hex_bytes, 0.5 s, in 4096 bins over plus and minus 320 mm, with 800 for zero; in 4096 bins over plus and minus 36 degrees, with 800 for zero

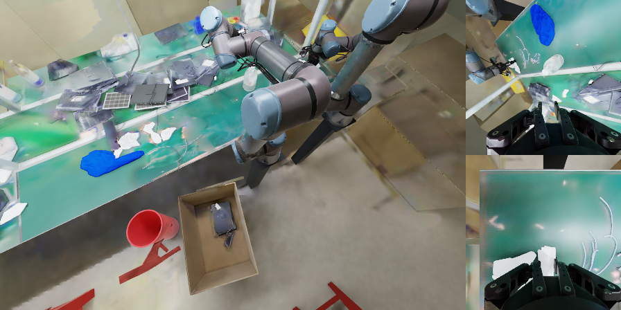R 524 916 1012, 0 100 0, -89 0 -46, 29. L 23 599 865, 33 70 64, -88 47 -5, 30. Camera 1728, 0 93 38, 100 0 0

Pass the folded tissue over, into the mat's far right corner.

7FF8007FE800800800FF0771BD97B462E85B931A87
